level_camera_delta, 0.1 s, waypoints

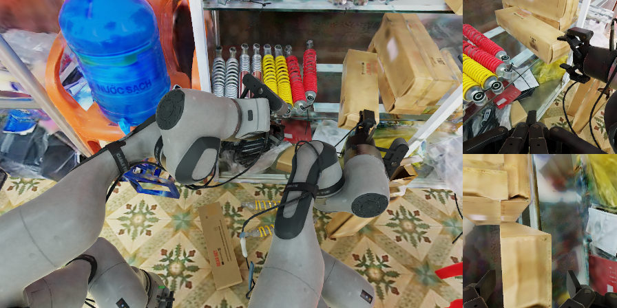R 384 623 526, 30 33 90, -11 95 -31, 89. L 124 537 442, 66 63 40, 55 -4 -84, 0. Camera 1143, -1 83 56, 100 1 0

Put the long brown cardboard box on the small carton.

R507505528498497500500 L451501483501499500499
